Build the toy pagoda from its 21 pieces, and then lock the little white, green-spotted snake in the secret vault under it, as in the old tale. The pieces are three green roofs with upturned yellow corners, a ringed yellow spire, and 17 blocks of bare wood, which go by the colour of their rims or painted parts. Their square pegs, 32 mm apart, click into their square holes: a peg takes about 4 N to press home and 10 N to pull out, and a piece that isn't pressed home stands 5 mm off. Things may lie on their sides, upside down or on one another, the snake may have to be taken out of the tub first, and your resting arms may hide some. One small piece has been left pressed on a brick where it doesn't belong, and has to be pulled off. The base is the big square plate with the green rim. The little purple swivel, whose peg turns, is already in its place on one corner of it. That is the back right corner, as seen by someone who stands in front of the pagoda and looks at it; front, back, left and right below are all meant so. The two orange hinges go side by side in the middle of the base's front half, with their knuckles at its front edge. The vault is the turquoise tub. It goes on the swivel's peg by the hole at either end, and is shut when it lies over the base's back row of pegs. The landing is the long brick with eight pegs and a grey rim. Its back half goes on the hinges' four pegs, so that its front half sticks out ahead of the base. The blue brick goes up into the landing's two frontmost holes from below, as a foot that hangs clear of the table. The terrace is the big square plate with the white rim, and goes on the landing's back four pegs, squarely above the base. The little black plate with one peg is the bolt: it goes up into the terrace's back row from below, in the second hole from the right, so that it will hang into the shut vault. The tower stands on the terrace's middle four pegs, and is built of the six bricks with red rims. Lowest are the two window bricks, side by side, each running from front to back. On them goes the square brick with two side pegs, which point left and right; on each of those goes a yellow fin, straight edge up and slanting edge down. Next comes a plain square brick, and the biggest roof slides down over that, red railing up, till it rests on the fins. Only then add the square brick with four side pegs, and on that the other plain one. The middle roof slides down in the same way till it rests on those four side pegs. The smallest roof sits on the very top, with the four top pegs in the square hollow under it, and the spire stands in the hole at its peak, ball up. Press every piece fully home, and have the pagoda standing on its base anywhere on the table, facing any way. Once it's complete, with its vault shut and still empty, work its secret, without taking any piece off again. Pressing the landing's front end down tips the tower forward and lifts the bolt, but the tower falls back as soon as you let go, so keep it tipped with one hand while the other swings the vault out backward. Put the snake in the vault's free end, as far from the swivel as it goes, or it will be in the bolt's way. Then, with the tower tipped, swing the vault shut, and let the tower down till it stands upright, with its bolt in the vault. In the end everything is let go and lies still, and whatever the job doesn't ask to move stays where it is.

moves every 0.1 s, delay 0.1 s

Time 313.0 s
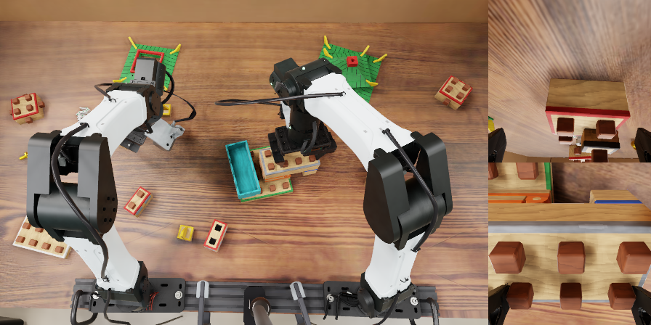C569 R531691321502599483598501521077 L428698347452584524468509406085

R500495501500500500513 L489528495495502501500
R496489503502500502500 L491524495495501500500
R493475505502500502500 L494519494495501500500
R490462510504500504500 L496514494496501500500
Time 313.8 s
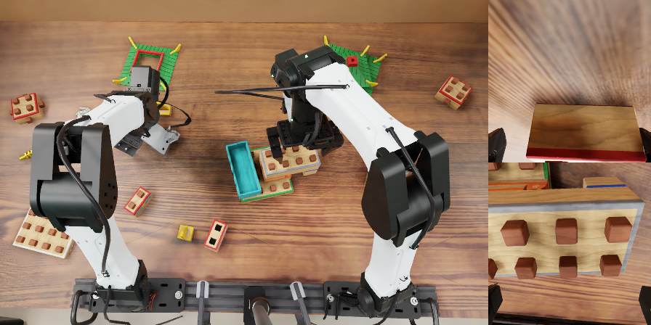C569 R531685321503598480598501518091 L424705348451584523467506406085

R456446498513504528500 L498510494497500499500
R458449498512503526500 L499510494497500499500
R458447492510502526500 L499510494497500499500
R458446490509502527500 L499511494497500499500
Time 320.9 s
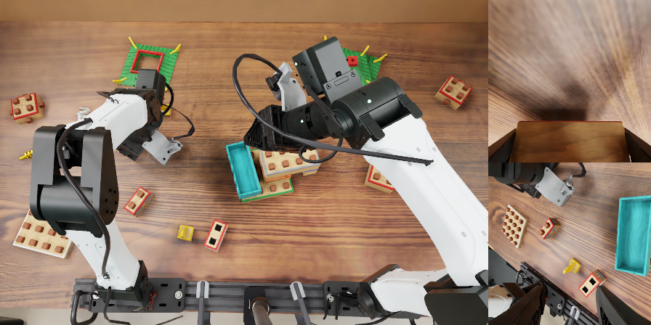C569 R503649316435575514576561522033 L427702339451586513462492408063

R541523517508508488500 L519468503505508510490
R549525519509510486500 L525470497503510512490
R540522515507508488500 L519474498504507510490
R541522512506508487500 L515476494503507511490
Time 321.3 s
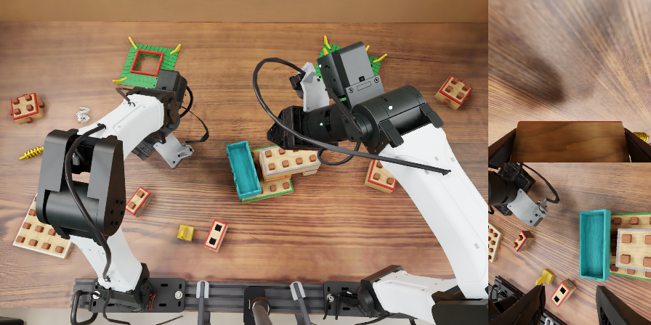C569 R514652320443578525582552522033 L435698338447583517452488413063

R544524511505508486500 L514477490503507512490
R551525512506509485500 L518476487502509513490
R541522510505508487500 L514477492504507511490
R542522507504507487500 L512476493505507511490
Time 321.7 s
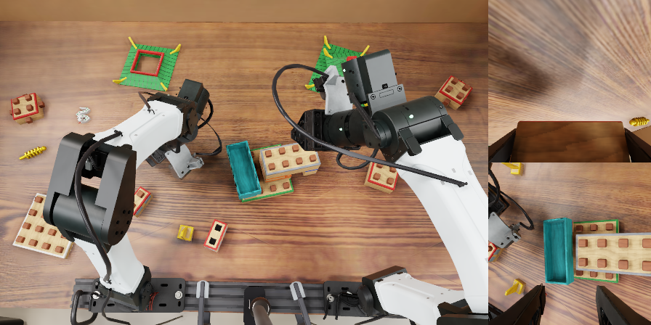C569 R526655322454581535589542520033 L441697334442579519445479419063

R545524505503508485500 L512476491505508512490
R552525504504509484500 L515475489504510513490
R542522504503508486500 L512476493505508510490
R543522501502508486500 L510476494506508510490
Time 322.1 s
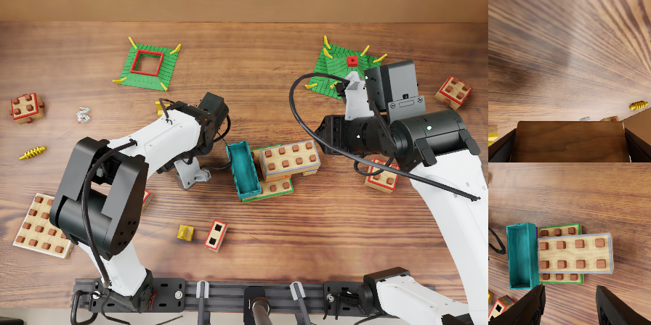C569 R538658323465584542594531516033 L446694329437574524439471426063

R546524499501508484500 L510475493506509511490
R553525496501510483500 L513474490506511512490
R543521497501508485500 L510476495507509509490
R543521495500508485500 L510475495507510509490
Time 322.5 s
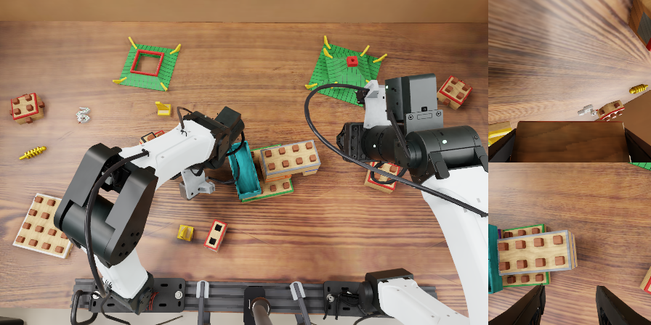C569 R551661322478585548598519511033 L450692325433568530435465433063

R546523492499508484500 L511473493507511511490
R550525490498510483500 L513473490507513512490
R523516495497505491500 L516471490508516513490
R496507501496500500500 L517469488509518515490
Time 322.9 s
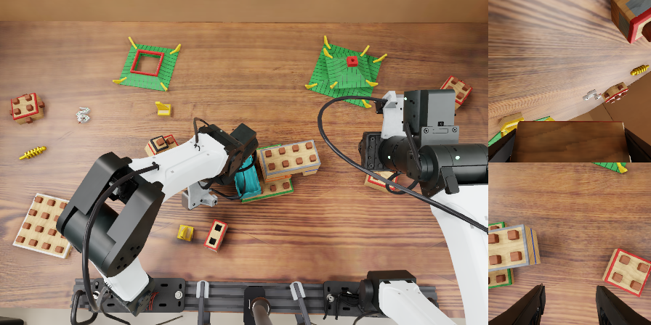C569 R562664320491586551600507505033 L454689321431562538430458442063

R476500504494497507500 L517469490510518514490
R465495506493495511500 L515470493511516512490
R460491507493495514500 L513471495511515510490
R472496504494498511500 L509474499510511507490
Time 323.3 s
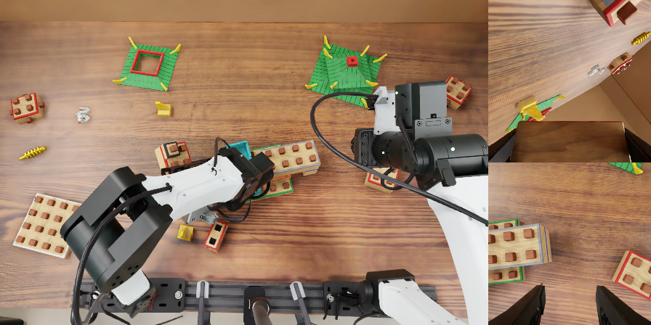C569 R555662321484587548599512511033 L459684316432551552427448455063

R471497502493499512500 L510475499510511506490
R466495499492498512500 L511474497510512507490
R459492500491496514500 L514473494510515508490
R470496500492498511500 L511476497509512505490
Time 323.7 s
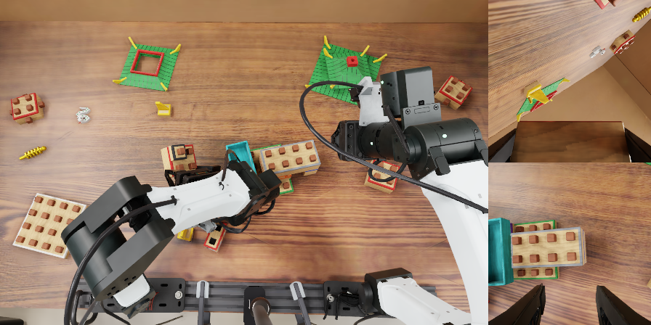C569 R544658321471585543596524517033 L461681314434544561427443462063

R470497498491498511500 L511476498510512505490
R466495495489497511500 L512475497510513506490
R459492495488496512500 L514474494510516507490
R470496497490498509500 L512477497510512504490
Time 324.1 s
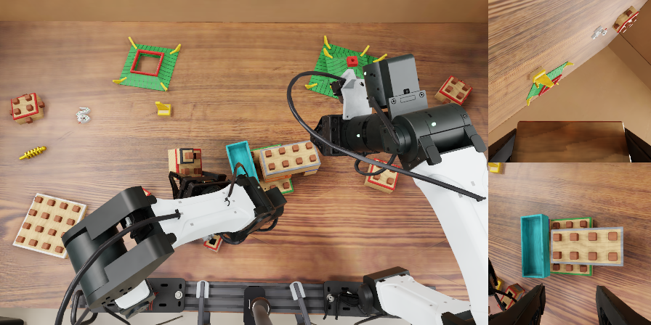C569 R532653320458583536591536522033 L464678311439538570427439470063

R471497495489498509500 L512476497510513504490
R468495492488497510500 L514476496510514505490
R461492490487496511500 L516475494510517506490
R471497493488498508500 L513478497510513503490
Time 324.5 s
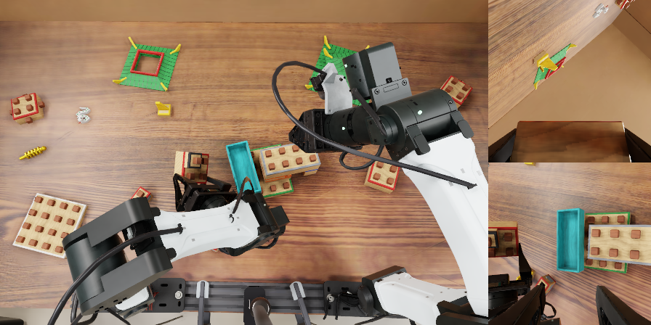C569 R521649318447581527585547524033 L468675308446532578428435477063

R471496491487498508500 L508480501509508500490
R469495489486497508500 L505483503508505499490
R462492485485495509500 L505484502507504498490
R473497490487497506500 L504485502506504499490
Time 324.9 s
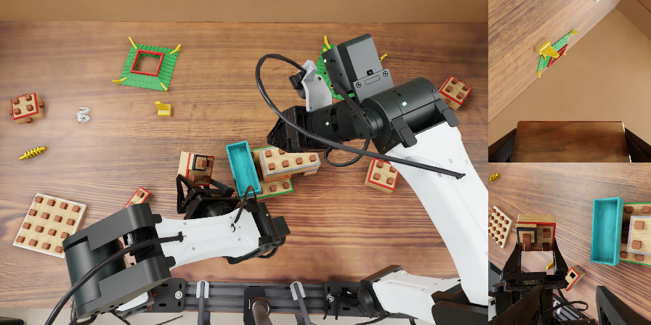C569 R511645314438577517578557525033 L469673308450528582428433479063

R473502491487498505500 L505486502506504498490
R472505493487498504500 L505486502506504498490
R470506492488498504500 L505486502506504498490
R473507495489499504500 L505486502506504498490
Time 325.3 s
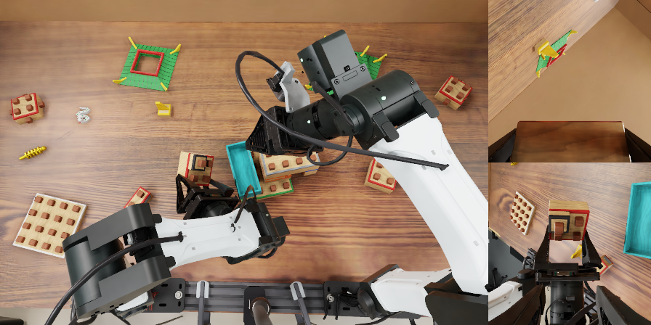C569 R501642309432574506572564524033 L469673308450528582429433479063

R479510499491500502500 L505486502506504498490
R484514503493501500500 L505486502506504498490
R487516506495502499500 L504488502505504499490
R489517506495502499500 L503492502503502499490
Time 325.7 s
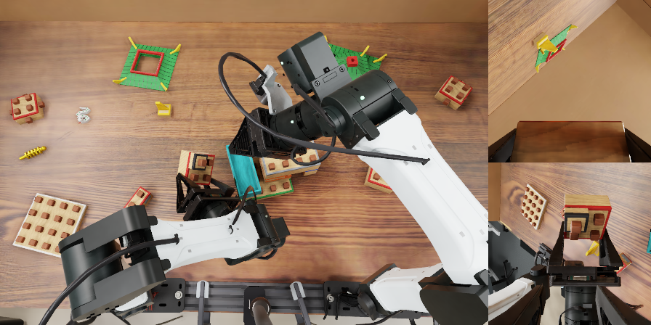C569 R495642308429571501569568523033 L469671308452526583427435478063

R491519505495502498500 L502496501
R492523504494502497500 L501498501
R493525503494502496500 L501498501
R494527503493502496500 L501498500
